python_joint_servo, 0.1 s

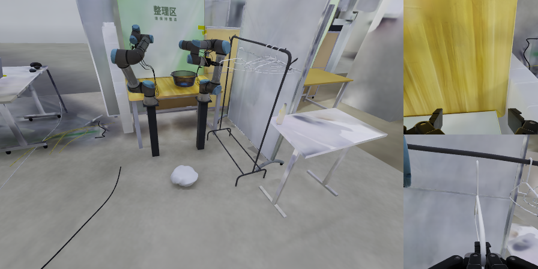R joints 211 -100 97 -8 -57 0, -300 -348 1189, -5 -99 -16, -99 3 11, 6. L joints 71 -126 111 -102 -83 -17, 375 355 1147, 47 -2 -88, 1 100 -2, 87. Camera -1921 381 1577, 78 -28 -55, -30 -95 6
right.servo_j([3.684, -1.743, 1.698, -0.144, -0.989, -0.001])
right.gripper.move(0.006)
left.servo_j([1.246, -2.198, 1.938, -1.789, -1.440, -0.289])
left.gripper.move(0.087)

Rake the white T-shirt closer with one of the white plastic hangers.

right.servo_j([3.654, -1.887, 1.712, 0.139, -0.915, 0.000])
right.gripper.move(0.000)
